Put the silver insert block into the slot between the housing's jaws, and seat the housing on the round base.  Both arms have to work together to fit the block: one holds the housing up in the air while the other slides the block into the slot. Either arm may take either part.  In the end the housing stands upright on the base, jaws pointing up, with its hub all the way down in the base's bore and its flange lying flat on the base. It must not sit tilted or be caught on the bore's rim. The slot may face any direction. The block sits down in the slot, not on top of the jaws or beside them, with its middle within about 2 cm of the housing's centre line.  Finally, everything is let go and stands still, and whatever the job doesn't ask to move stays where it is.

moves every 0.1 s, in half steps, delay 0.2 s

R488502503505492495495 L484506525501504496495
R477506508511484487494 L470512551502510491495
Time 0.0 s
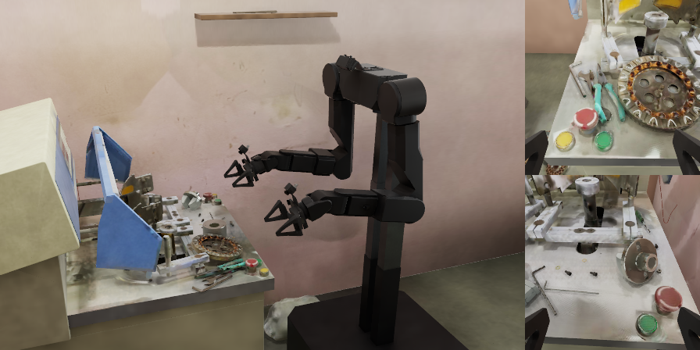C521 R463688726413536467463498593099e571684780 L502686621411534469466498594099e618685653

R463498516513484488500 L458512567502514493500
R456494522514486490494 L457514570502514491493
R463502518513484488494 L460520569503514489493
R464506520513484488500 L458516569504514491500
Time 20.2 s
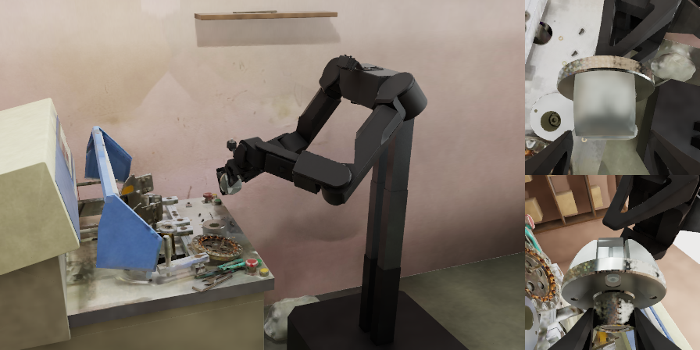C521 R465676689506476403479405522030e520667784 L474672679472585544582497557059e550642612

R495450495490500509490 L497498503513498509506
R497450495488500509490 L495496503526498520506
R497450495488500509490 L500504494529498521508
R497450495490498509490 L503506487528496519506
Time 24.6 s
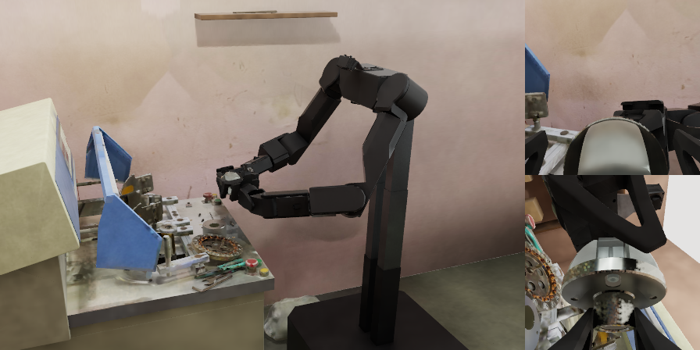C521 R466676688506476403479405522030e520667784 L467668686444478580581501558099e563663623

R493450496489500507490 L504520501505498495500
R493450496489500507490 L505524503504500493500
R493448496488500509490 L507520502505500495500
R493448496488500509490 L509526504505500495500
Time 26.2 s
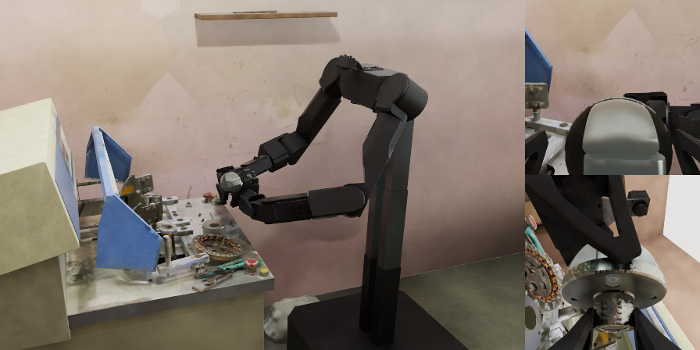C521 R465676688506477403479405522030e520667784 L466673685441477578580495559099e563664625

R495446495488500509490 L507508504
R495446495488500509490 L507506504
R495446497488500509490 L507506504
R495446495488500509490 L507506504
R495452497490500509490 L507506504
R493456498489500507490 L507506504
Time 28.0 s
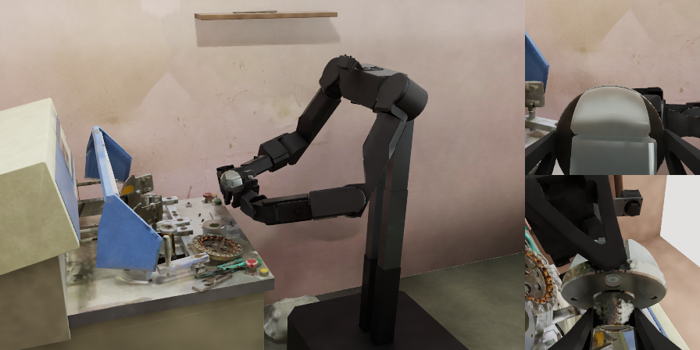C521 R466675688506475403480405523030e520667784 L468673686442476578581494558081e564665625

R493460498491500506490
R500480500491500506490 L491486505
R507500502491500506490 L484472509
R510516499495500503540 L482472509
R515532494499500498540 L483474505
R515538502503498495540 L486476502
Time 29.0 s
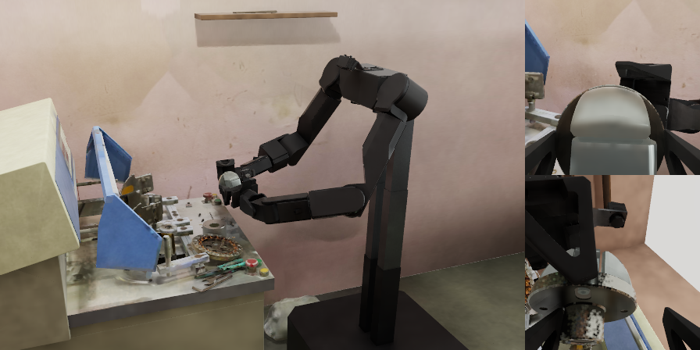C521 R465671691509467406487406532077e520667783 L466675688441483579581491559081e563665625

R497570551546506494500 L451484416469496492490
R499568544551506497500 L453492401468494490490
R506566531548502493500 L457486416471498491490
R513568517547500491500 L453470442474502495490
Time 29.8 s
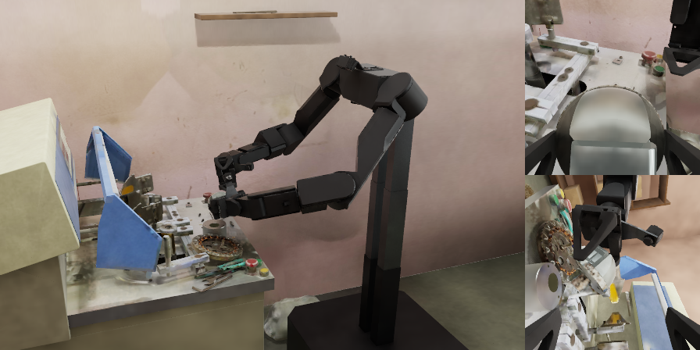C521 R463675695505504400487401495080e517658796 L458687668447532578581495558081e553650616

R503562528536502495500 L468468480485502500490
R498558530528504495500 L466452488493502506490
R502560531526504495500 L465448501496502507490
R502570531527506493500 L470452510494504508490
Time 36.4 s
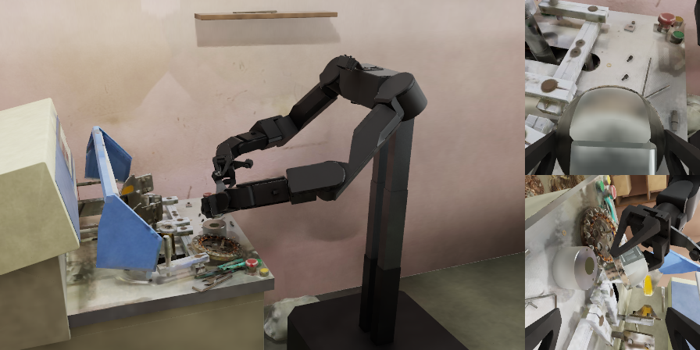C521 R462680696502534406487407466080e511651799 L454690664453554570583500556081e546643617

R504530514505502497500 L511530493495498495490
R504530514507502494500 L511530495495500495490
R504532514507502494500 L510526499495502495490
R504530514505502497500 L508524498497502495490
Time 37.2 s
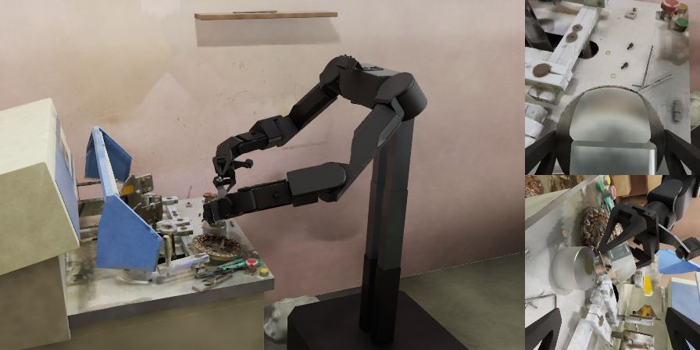C521 R462680696502534406487407466080e511651799 L455695663453556568582500557081e547644617

R504530514505502495500 L504524499497500495490
R504530514507502496500 L503524503
R502532516507502494500 L503524505495502495490
R504530514505502495500 L502522508484502488490
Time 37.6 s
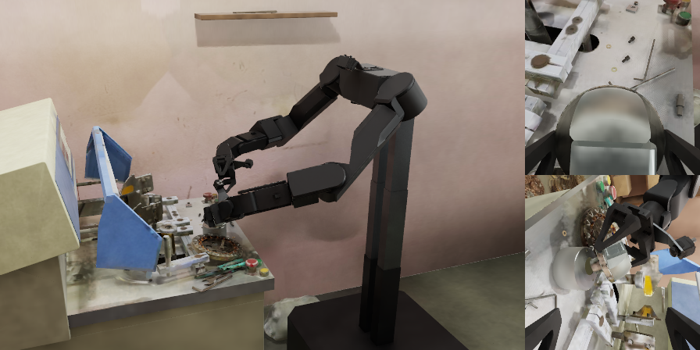C521 R462680696502534406487407466080e511651799 L456698661453557567582500557081e546643617

R502530514505504497500 L500522508474502482490
R502530514507504496500 L498518509470502479490
R504530515507502494500 L496514507467502478490
R504530515505502495500 L494512510467502478490
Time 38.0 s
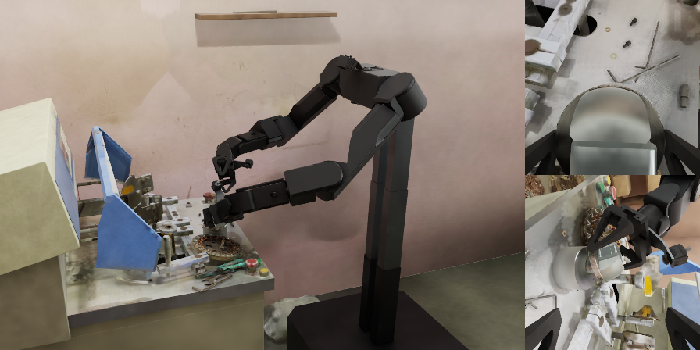C521 R462680696502534406487407466080e511651799 L456701662459568560582499557081e544643619

R502530514505502495500 L492510510467502478490
R504530514507502494500 L494514510477502483490
R502532516507502494500 L496514507485500490490
R502530514505502497500 L500514500490500492490
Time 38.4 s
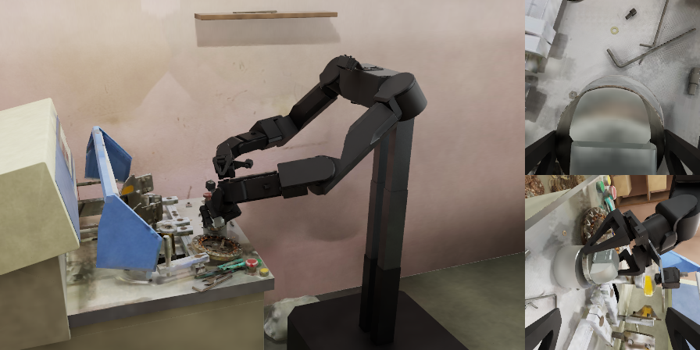C521 R462680696502535406487407465080e511651799 L455703663470585544582500557081e539640624

R502530514505502497500 L502514501494502493490
R502530514507504494500 L504520499494502493490
R502532516507504494500 L506524498492502494490
R504530514505502497500 L510528497492500494490
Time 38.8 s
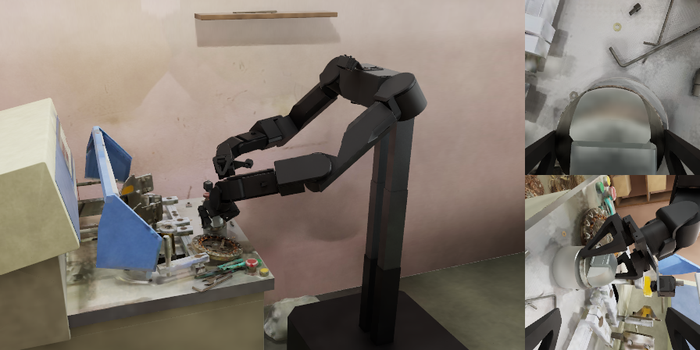C521 R462680696503534406487407466080e511651799 L454704663472587541582499558081e537639626

R504530514505502497500 L512534497492500492490
R504530515507502494500 L514536496492500492490
R504530515507502494500 L516538498492500492490
R504530514505502495500 L519544495493500489490
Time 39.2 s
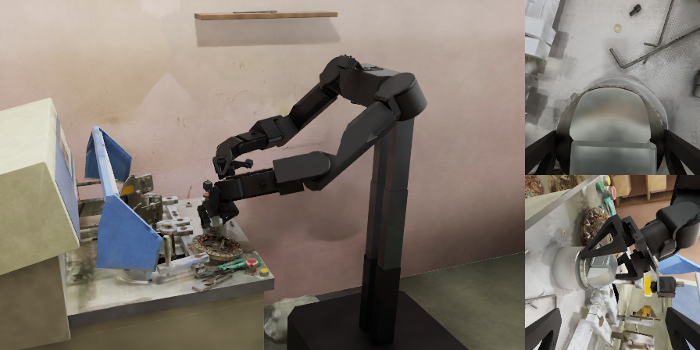C521 R462680696502534406487407466080e511651799 L454704663472587540582500557081e536638626

R504530514505502497500 L521548494493500489490
R502530514507502496500 L500500500500500500490
R504530515507502494500 L500500500
R504530514505502495500 L503508497
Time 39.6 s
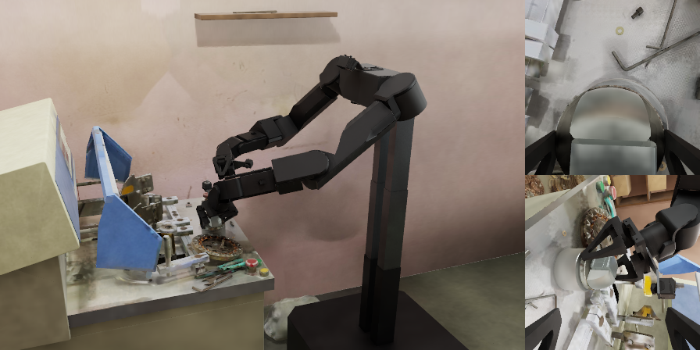C521 R462680696502534406487407466080e511651799 L453704663471587541582500557081e535637627

R502528514505502497500 L503508497
R502530514507504494500 L504508493
R502530514507504494500 L505508495
R504528514505502497500 L504508493
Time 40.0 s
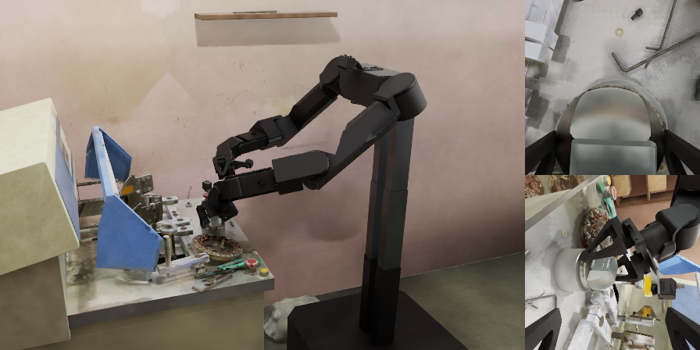C521 R462680696502535406487407465080e511651799 L453704664471586541582500557081e535638627

R502528514505502497500 L505508495
R504528514505502495500 L505508495
R504528514505502495500 L503508495
R502530514505502497500 L503508495
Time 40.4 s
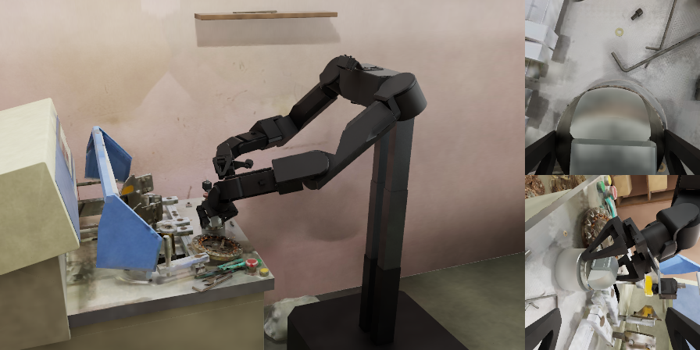C521 R462680696502535406487407465080e511651799 L453704664471586541582500557081e535637627

R502530514505502497500 L505508495497500497521
R502530516507502494500 L504508493495500497521
R502532516507502494500 L504508493495500497519
R502530514507504494500 L516528490494500493500
R502530514507504494500 L526546489493500489500
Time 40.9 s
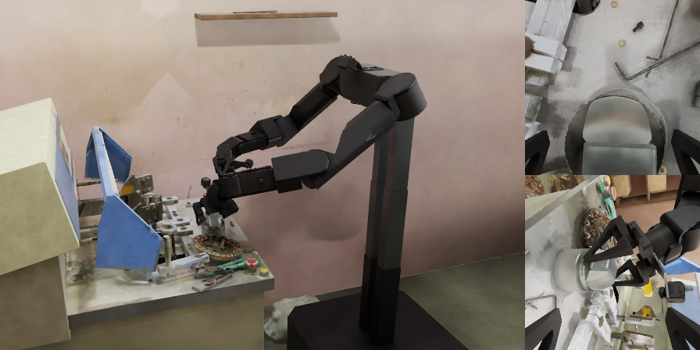C521 R462680696503534406487407466080e511651799 L451700664469585543582501557098e535637627

R504528514505502497500 L527548486493500488500
R502528514505502497500 L527548486493500488500
R504528514505502495500 L528528488493500488500
R504528514505502495500 L528508488493498488500
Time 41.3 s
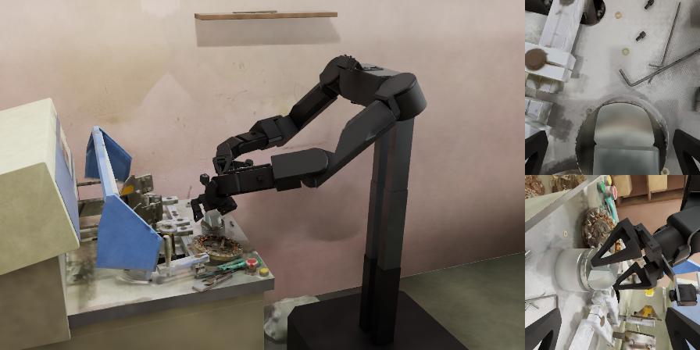C521 R462680696502535406487407465080e511651799 L450698665467584543582502557099e535636627

R502530516507502496500 L526488489496500493500
R502530514507502496500 L529486478494500493500
R502528514505502495500 L538490463493498489500
R502528514505502495500 L538486465494498491500
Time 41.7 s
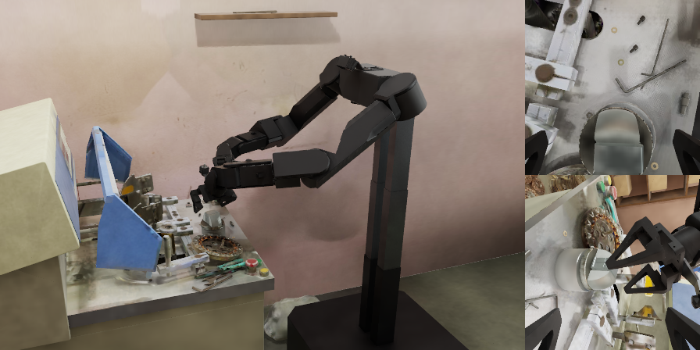C521 R462680696502535406487407465080e511651799 L450689666468584543583502556099e536636625

R502528514505504497500 L530510473494500491500
R500530515505504497500 L526536483494500491500
R504528514505502495500 L525552487493498488500
R504530515507502494500 L525554487493498488500
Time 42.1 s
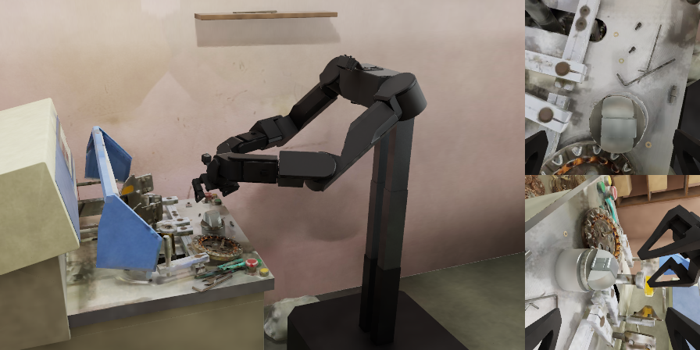C521 R462680696502535406487407465080e511651799 L452679663467584543582503557099e539637620

R502530516507502494500 L525554487494498487500
R502528514505502495500 L525556485494498487500
R502528514505502497500 L525556485494498487500
R502530514507504496500 L525556485493498488500
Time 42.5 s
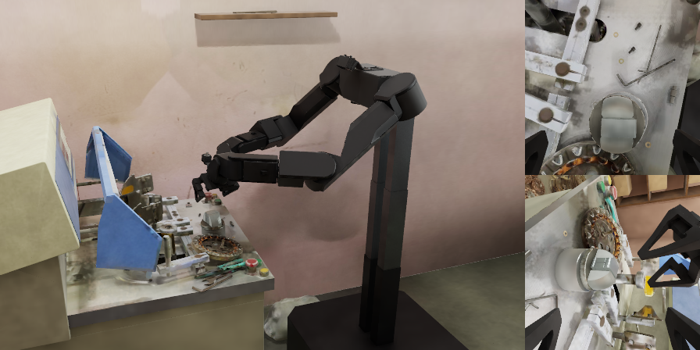C521 R462680696502535406487407465080e511651799 L452679663467584543582503557099e539637620

R502530514507504494500 L527556484492498486500
R504528514505502495500 L527556484494498485500
R502528514505502497500 L525554485494498487500
R502528514505502497500 L525556485494498487500
R504528514505502495500 L525556485494498487500
R504528514505502495500 L524556483493498488500
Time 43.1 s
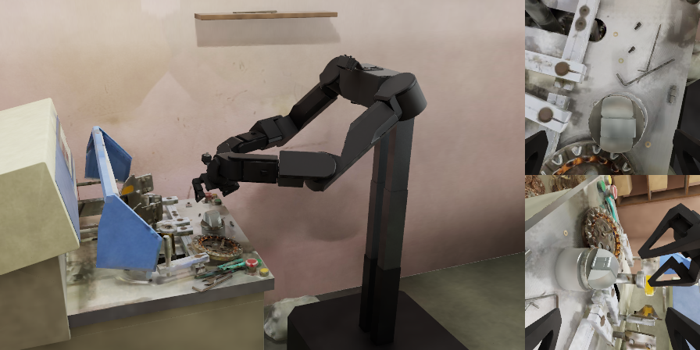C521 R462680696502535406487407465080e511651799 L452679663467584543582503557099e539637620

R502528514507502494500 L524556483493498488500
R502530516507502494500 L525556485494498487500
R502528514505502497500 L527556484494498485500
R502528514505502497500 L526556483492498486500
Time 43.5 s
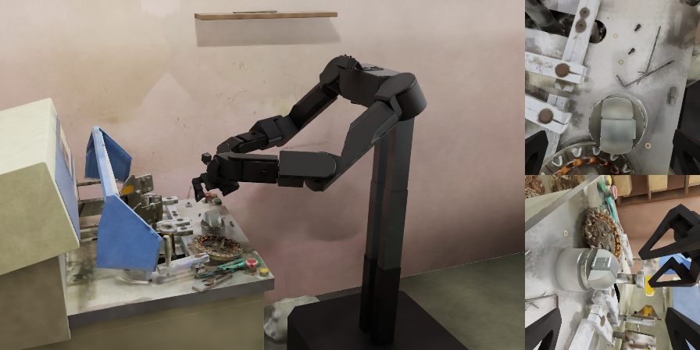C521 R462680696502535406486407465080e511651799 L452679663467584544582503557099e539637620

R502528514505502495500 L524556483493498488500
R502528514505502495500 L524556483493498488500
R502530514507504496500 L525556485494498487500
R500530515507504496500 L525556485494498487500
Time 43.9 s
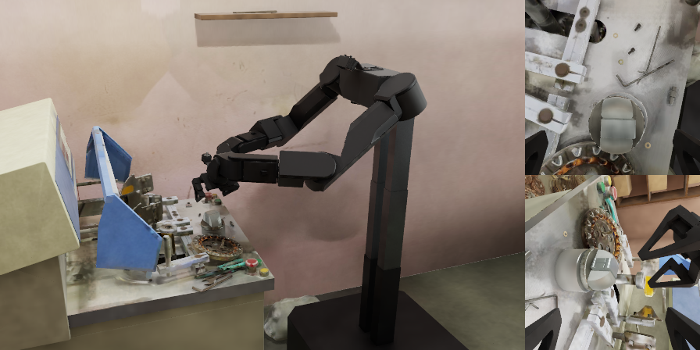C521 R462680696503535406487407465080e511651799 L452679663467584544582503557099e539637620

R504528514505502495500 L526556483492498486500
R504528515505502495500 L526556483492498486500
R502528514505502497500 L524556483493498488500
R502528514505502497500 L524556483493498488500
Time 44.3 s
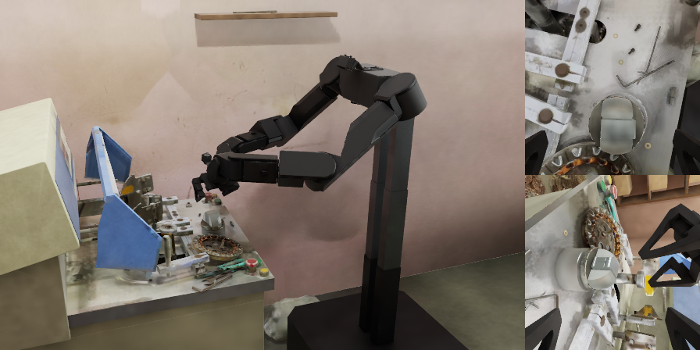C521 R462680696502535406487407465080e511651799 L452679663467584544582503557099e539637620

R504530514507502494500 L525556485494498487500
R504530515507502494500 L525556485493498488500
R502528514505502497500 L526556483492498486500
R502528514505502497500 L526556483492498486500
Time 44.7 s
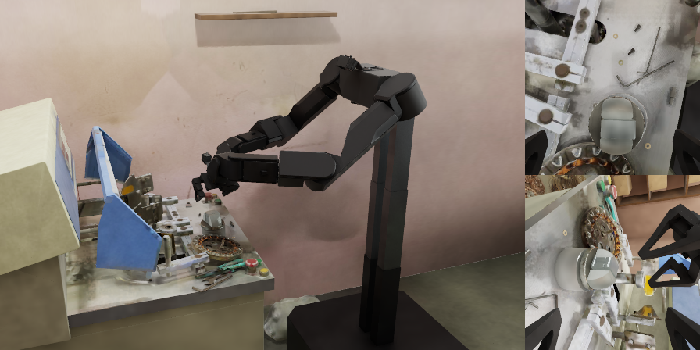C521 R462680696502535406487407465080e511651799 L452679663467584544582503557099e539637620

R504528514505502495500 L524556483493498488500
R504530515507502494500 L525556485493498488500
R502530516507502494500 L525556485494498487500
R504528514505502495500 L527556484494498487500
R502528514505502497500 L526556483492498486500
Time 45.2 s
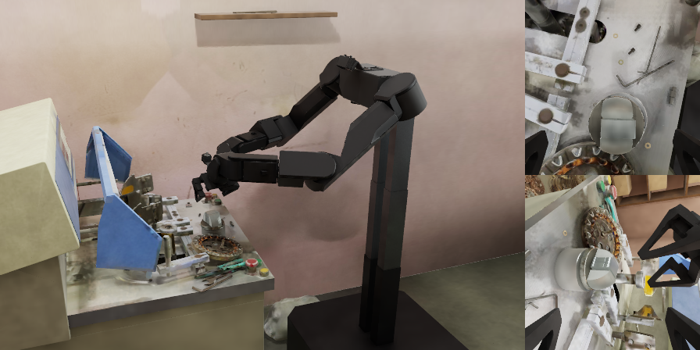C521 R462680696502535406487407465080e511651799 L452679663467584544582503557099e539637620

R502530514507502496500 L526556483492498486500
R502530514507502494500 L524556483493498488500
R502528514505502495500 L525556485493498488500
R502528514505504497500 L525554485494498487500
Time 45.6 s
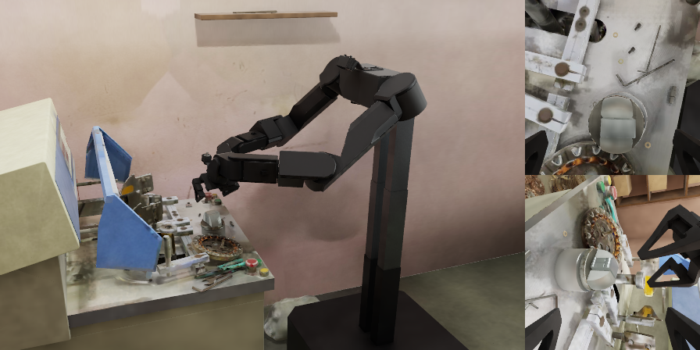C521 R462680696502535406487407465080e511651799 L452679663467584543582503557099e539637620

R500528515505504497500 L525554485494498487500
R502528514505502495500 L526556483493498488500
R502530516507502494500 L526556483493498488500
R502530516507502494500 L525556485493498488500
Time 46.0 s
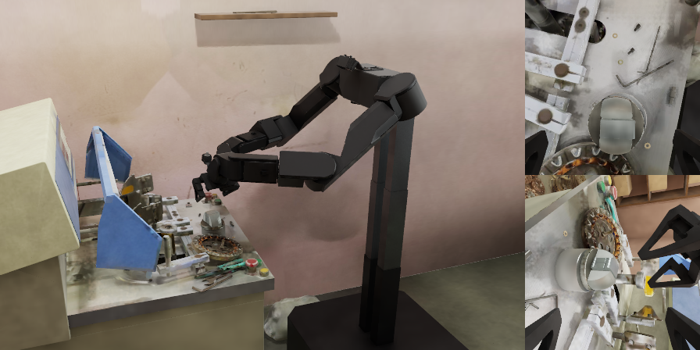C521 R462680696502535406487407465080e511651799 L452679663467584544582503557099e539637620

done
